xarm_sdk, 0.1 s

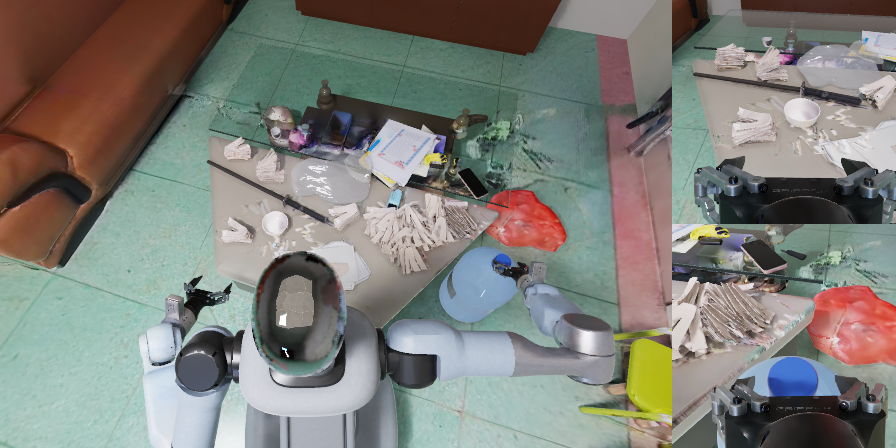R 391 -695 135, 70 -8 -71, -11 -99 1, 88. L 294 329 255, 78 -22 -58, -26 -97 2, 103. Camera -117 -46 1388, 48 -1 -88, -2 -100 1
right.set_servo_cartesian([390.6, -695.1, 135.4, 179.6, -45.0, -5.8])
right.set_gripper_position(723)
left.set_servo_cartesian([294.2, 329.2, 254.6, 178.0, -54.5, -13.3])
left.set_gripper_position(850)

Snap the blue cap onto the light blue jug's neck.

right.set_servo_cartesian([356.9, -691.0, 162.5, 179.6, -44.8, -5.9])
right.set_gripper_position(724)
